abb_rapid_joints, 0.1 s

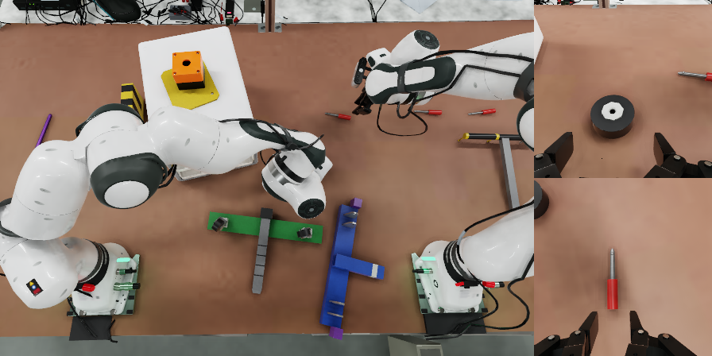R joints 11 19 10 -129 19 156 -69, 531 -296 80, 9 25 -97, 96 -29 1, 37. L joints -52 47 -23 -98 89 118 -131, 385 -78 53, 79 1 -62, 2 -100 0, 85. Camera -98 20 1039, 36 0 -93, -1 -100 -1
T_ROB_R: MoveAbsJ [11.2,18.5,10.3,-129.5,19.3,155.6,-69.0], vmax, fine, tool0;
T_ROB_R: g_MoveTo 37.4;
T_ROB_L: MoveAbsJ [-52.0,47.0,-23.5,-97.6,88.8,118.2,-131.2], vmax, fine, tool0;
T_ROB_L: g_MoveTo 85.2;

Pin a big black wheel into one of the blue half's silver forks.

T_ROB_R: MoveAbsJ [11.3,17.9,10.3,-129.9,19.2,155.6,-68.8], vmax, fine, tool0;
T_ROB_R: g_MoveTo 38.0;
T_ROB_L: MoveAbsJ [-51.7,46.4,-23.5,-98.1,88.7,118.3,-131.1], vmax, fine, tool0;
T_ROB_L: g_MoveTo 85.3;
